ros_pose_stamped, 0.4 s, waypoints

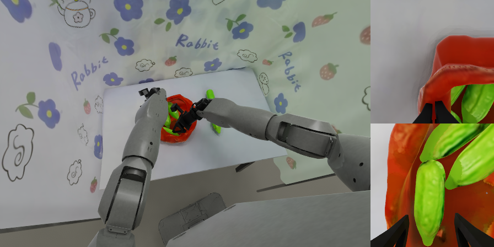R 549 -95 65, 12 68 -72, 62 -62 -48, 52. L 661 -4 112, 25 21 -94, 16 -97 -17, 2. Base. Head -26 65. Camera 180 27 954, 38 -18 -91, -43 -90 0
right_pose: {position: {x: 0.5488, y: -0.0955, z: 0.0652}, orientation: {x: -0.884, y: -0.285, z: -0.174, w: 0.328}}
right_gripper: {position: 0.0518}
left_pose: {position: {x: 0.6609, y: -0.0042, z: 0.1120}, orientation: {x: -0.984, y: -0.069, z: -0.136, w: 0.096}}
left_gripper: {position: 0.0021}
base: {forward: 0.0000, left: 0.0000, turn_left: 0.000}
head: {pan: -0.446, tilt: 1.139}

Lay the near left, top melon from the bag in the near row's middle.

right_pose: {position: {x: 0.5557, y: -0.0564, z: 0.0311}, orientation: {x: -0.882, y: -0.289, z: -0.163, w: 0.335}}
left_pose: {position: {x: 0.6609, y: -0.0031, z: 0.1119}, orientation: {x: -0.983, y: -0.069, z: -0.136, w: 0.098}}
left_gripper: {position: 0.0000}
base: {forward: -0.0001, left: 0.0000, turn_left: 0.000}
